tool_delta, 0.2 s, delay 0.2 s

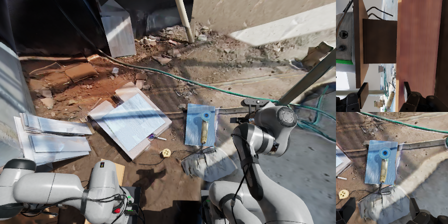R 403 780 466, 1 88 48, 100 1 -5, 89. L -458 1235 186, 98 16 -6, -16 99 -3, 62. Camera 1418, 2 83 56, 100 -2 0

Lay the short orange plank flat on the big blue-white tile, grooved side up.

R500500500 L498506514503499501499
